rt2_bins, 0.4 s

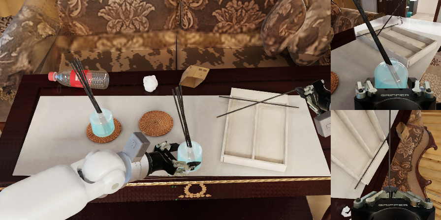R 772 -350 163, 83 24 -50, 40 38 84, 2. L 643 -52 36, 51 -70 -49, -81 -59 0, 68. Camera 8 -3 886, 69 2 -72, 1 -100 -2

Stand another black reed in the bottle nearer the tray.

0 112 159 169 89 106 166 255 128 128 128 128 128 128 112
